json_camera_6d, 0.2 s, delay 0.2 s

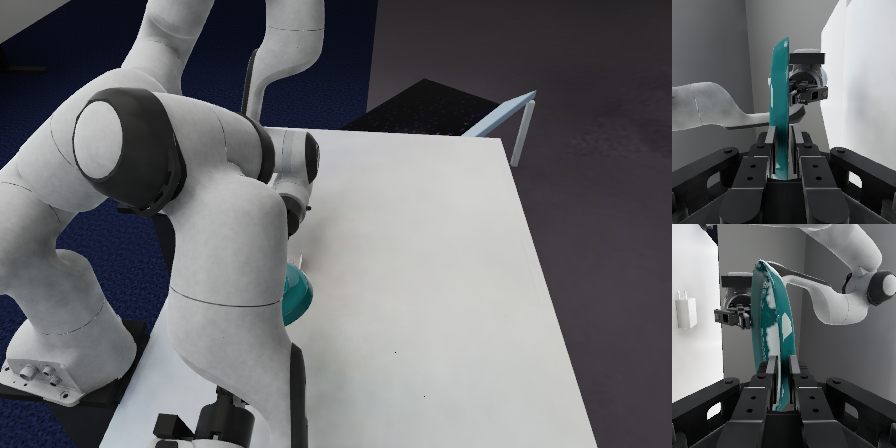R -136 176 758, 10 -77 63, -5 -63 -77, 8. L -121 57 925, -9 55 -83, 2 84 55, 11. Camera 792, 0 -76 -65
{"right": {"position": [-0.136, 0.176, 0.758], "rotation": [-0.993, -0.045, 0.107, -0.055, -0.634, -0.771], "gripper": 0.008}, "left": {"position": [-0.121, 0.057, 0.925], "rotation": [-0.996, -0.033, 0.086, 0.019, 0.836, 0.548], "gripper": 0.011}}

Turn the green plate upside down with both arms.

{"right": {"position": [-0.143, 0.151, 0.762], "rotation": [-0.996, -0.063, 0.070, -0.009, -0.676, -0.737], "gripper": 0.026}, "left": {"position": [-0.125, 0.044, 0.908], "rotation": [-0.995, -0.072, 0.074, -0.026, 0.868, 0.496], "gripper": 0.000}}
